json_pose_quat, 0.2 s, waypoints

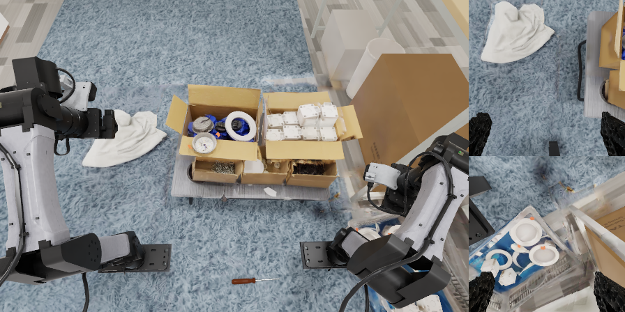R 133 -421 178, 9 -6 -99, 89 -44 11, 85. L 276 356 305, 47 1 -88, 2 -100 0, 94. Camera -93 24 845, 47 -3 -88, -2 -100 2
{"right": {"position": [0.133, -0.421, 0.178], "rotation": [0.051, 0.848, 0.527, 0.022], "gripper": 0.085}, "left": {"position": [0.276, 0.356, 0.305], "rotation": [0.001, -0.971, -0.009, -0.240], "gripper": 0.094}}

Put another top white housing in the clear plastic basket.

{"right": {"position": [0.168, -0.371, 0.196], "rotation": [0.048, 0.773, 0.632, 0.027], "gripper": 0.086}}
